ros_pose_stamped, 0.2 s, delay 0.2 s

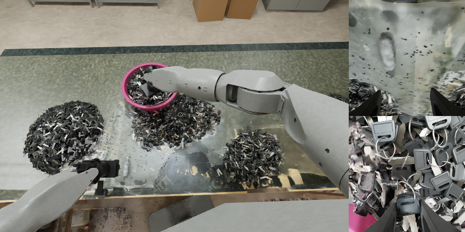R 728 -48 117, 27 6 -96, 21 -98 0, 28. L 417 241 101, 21 -13 -97, 36 93 -5, 57. Base. Head -20 63. Camera 179 33 897, 43 -16 -89, -35 -94 0
right_pose: {position: {x: 0.7281, y: -0.0476, z: 0.1172}, orientation: {x: -0.985, y: -0.105, z: -0.140, w: 0.017}}
right_gripper: {position: 0.0281}
left_pose: {position: {x: 0.4166, y: 0.2408, z: 0.1014}, orientation: {x: 0.177, y: 0.976, z: -0.047, w: 0.119}}
left_gripper: {position: 0.0567}
base: {forward: 0.0000, left: 0.0000, turn_left: 0.000}
head: {pan: -0.355, tilt: 1.103}

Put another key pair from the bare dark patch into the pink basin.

right_pose: {position: {x: 0.7413, y: -0.0462, z: 0.1160}, orientation: {x: -0.984, y: -0.102, z: -0.145, w: 0.018}}
right_gripper: {position: 0.0149}
left_gripper: {position: 0.0574}
